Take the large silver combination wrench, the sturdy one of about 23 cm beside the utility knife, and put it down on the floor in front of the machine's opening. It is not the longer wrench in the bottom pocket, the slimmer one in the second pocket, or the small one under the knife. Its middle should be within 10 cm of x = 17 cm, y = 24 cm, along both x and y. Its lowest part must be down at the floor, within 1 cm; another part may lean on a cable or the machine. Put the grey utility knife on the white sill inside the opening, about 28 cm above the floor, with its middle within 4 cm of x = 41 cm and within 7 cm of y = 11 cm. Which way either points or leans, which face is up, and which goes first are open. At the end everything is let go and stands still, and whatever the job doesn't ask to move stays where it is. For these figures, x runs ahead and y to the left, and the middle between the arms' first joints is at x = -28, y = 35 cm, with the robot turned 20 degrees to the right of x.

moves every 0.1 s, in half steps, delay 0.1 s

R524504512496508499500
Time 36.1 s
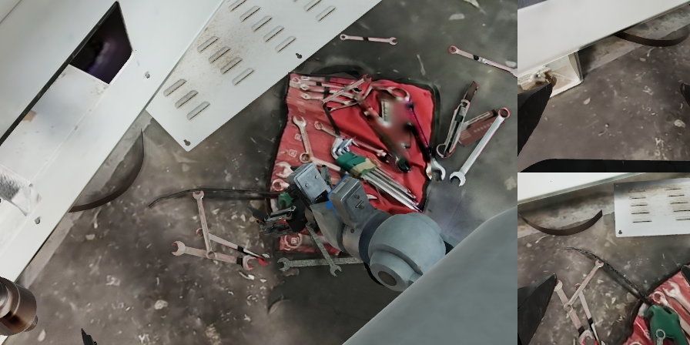C564 R504740360441558557570501571101e621684263 L425737295460557572587498549102e500687162

R549508524491518499500
R565508533491524499500
R567508533490524500500e510492492
R563508529491522499500e517490504
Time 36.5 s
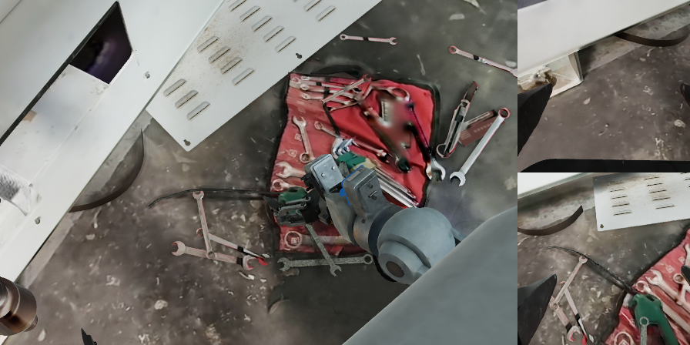C564 R513742364448561560578505562101e620684260 L425737295460557572587498549102e500687162

R563508532491520496500
R563508529488522499500
R563506532491522499500
R564510530491522499500e514492515
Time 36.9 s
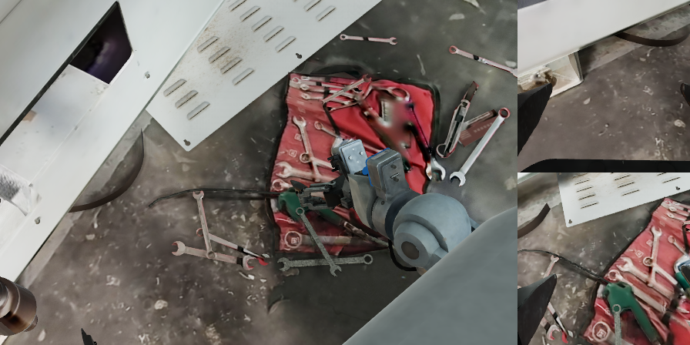C564 R526744371459566562587509549101e621684260 L425737295460557572587498549102e500687162

R566510532491522499500e522490525
R565510533492520497500
R564514530490522498500
R567514533488524499500e507498522
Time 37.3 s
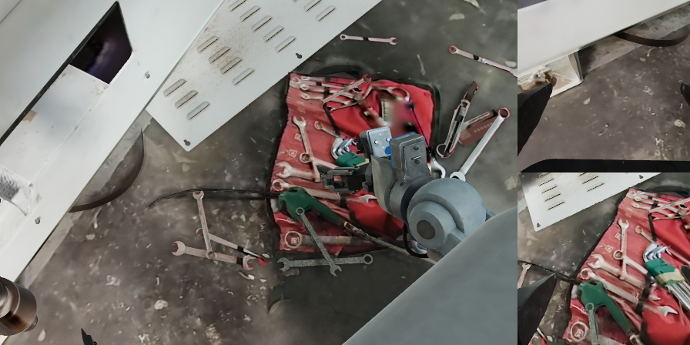C564 R540746377470572563594511532101e623683262 L425737295460557572587498549102e500687162

R562512534491522499500e519492533
R565510536491522496500
R565514533490522498500
R564510535491522499500e511494530
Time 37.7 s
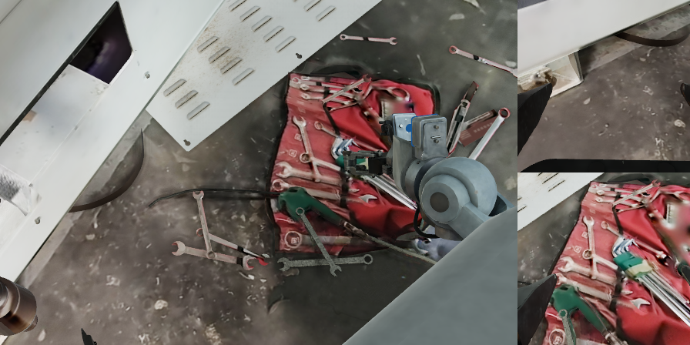C564 R553749383481577561598512516101e623683266 L425737295460557572587498549102e500687162

R566514532491522499493e520488538
R568512536491522496493
R563516532490522498495
R562512534491522499492e510494539
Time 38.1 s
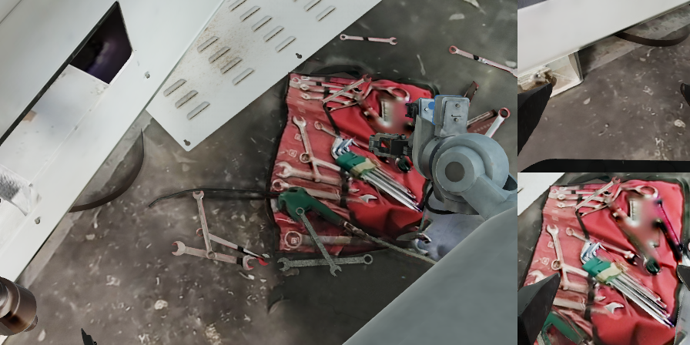C564 R564751389490581558599512501095e624683271 L425737295460557572587498549102e500687162

R566516532488524499493e521484547
R567514533491522496495
R565516533491522499491
R567516533490524500492e511488544
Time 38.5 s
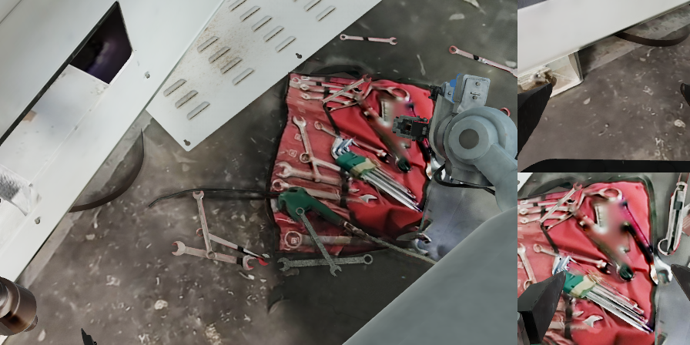C564 R576754395499585553598511485088e625682278 L425737295460557572587498549102e500687162

R566514532490524498494e520478551
R567514533491522496491
R563520529490522498493
R565518529490522498495e512480550
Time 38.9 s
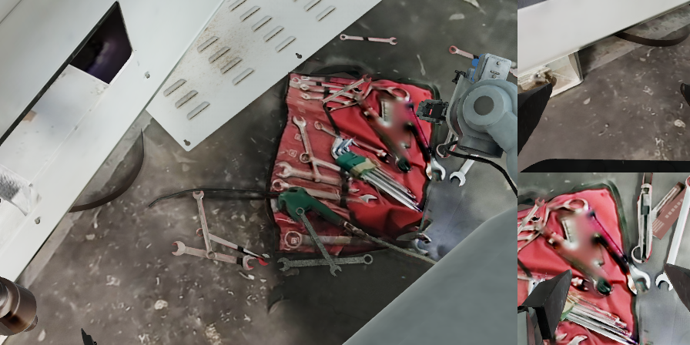C564 R588757401507589546594509468077e626680287 L425737295460557572587498549102e500687162

R565514533490522498491e517470559
R572516533491522496492
R560520525491522499495
R538512515493514500500e509478536
